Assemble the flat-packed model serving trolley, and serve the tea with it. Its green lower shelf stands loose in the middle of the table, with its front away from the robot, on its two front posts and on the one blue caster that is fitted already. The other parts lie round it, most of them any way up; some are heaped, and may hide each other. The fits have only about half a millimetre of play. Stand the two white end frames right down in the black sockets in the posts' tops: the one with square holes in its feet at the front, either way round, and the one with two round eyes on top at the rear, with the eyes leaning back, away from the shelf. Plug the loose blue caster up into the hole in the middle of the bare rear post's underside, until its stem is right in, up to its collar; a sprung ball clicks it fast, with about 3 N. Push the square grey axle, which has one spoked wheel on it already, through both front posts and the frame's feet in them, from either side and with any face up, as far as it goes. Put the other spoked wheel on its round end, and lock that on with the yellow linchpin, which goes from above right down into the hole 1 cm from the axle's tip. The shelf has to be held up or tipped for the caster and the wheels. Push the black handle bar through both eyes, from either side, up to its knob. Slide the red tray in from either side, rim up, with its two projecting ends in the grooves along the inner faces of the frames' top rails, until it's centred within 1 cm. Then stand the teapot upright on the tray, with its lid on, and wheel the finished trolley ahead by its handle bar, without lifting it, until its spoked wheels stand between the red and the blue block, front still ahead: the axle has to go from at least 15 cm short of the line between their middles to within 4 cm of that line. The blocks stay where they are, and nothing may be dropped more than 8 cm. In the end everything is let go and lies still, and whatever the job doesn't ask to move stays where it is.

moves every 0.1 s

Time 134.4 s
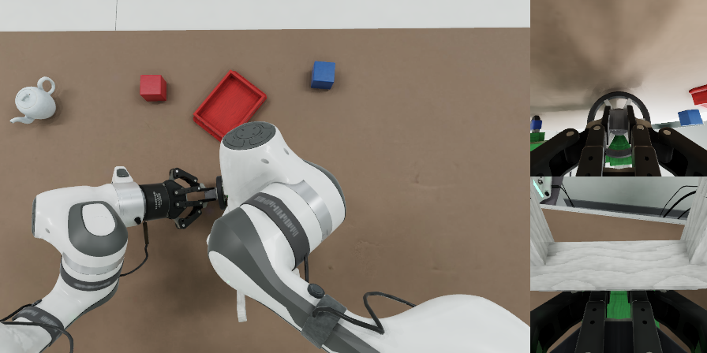C583 R502680220508577437401499486020e581600184 L471710263576563515487492599021e399590170

R503502495
R501502494
R498502493498497500490
R496502491498496500490
R495502491498495500490
R496504493498498500490
R496505496498500500490
R496508496
R495511497
R495510497
R495510497
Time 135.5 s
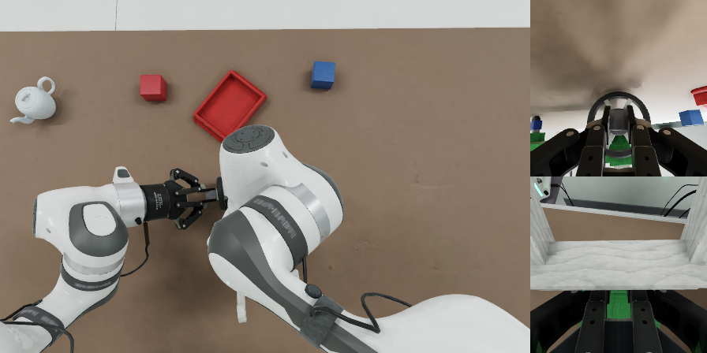C583 R502682219508577437401499486020e581600184 L471710263576563515488492599021e399590170

R495510498
R495510498
R495513498
R494516498
R494516498
R494516498
R494516498
R494516498
R494516498
R494516498
R494516498
R495516498
R495516498
R498509500499500500490
R501502502500500500490
R501502502500500500515 L499500500500500500515
R501502502500500500515 L499500500500500500515
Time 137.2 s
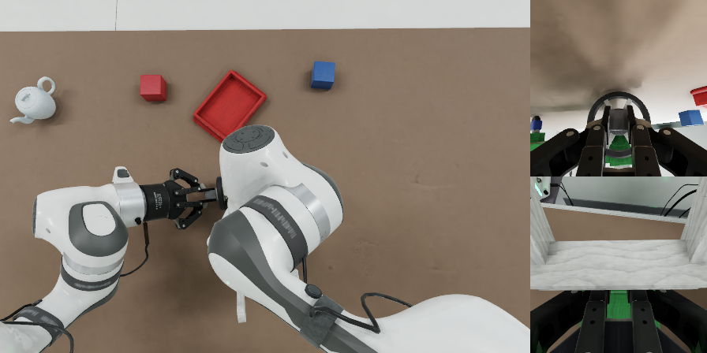C583 R502682220508577437401499486024e581600184 L470710263576563515487492599024e399590170

R501502502500500500515 L500500500500500500515
R501502501500500500508 L500500500500500500509
hold
L502500498
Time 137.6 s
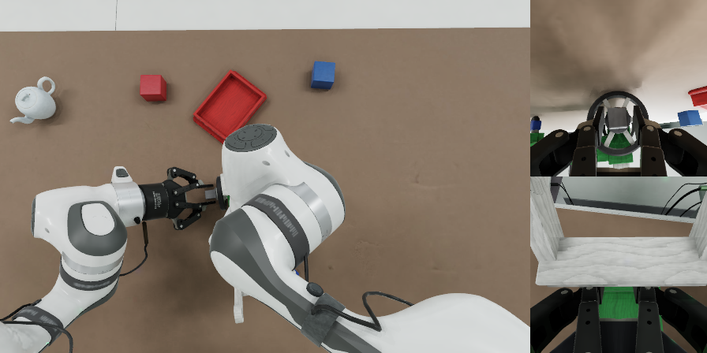C583 R502683220508577437401499487035e581600185 L470710264576564515487492599036e399590170

L502500498
L502500498
L502500498
L502500498
L502500498
R498493506 L492492497
R497485513 L483484495
